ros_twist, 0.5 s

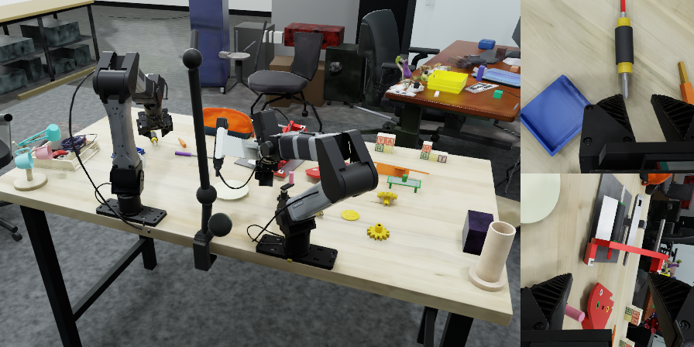R 242 -74 127, 77 36 -53, 51 14 85, 93. L 390 404 67, 53 37 -77, 60 -80 3, 37. Camera -879 -484 740, 81 31 -49, 36 -93 0

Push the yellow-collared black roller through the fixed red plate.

right_twist: {linear: {x: 0.000, y: 0.000, z: 0.000}, angular: {x: 0.00, y: 0.00, z: 0.00}}
right_gripper: {position: 0.093}
left_twist: {linear: {x: 0.000, y: 0.000, z: -0.005}, angular: {x: 0.00, y: 0.01, z: -0.01}}
left_gripper: {position: 0.037}
